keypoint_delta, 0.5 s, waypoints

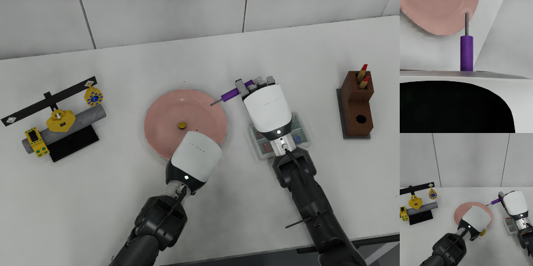R 99 982 620, -50 56 66, -47 -82 34, 15, tips -58 135 171, -52 172 165, -41 122 106, -58 127 97, -85 124 93. L 11 1014 442, 2 93 36, 54 -31 78, 42, tips -5 121 187, -6 183 181, 5 124 115, 23 129 113, 45 130 116. Camera 1093, 0 89 46, 100 0 0

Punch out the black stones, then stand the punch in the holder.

R500499501491486504504511493t500499500i500500500 L536527458432496499438470537t500499500
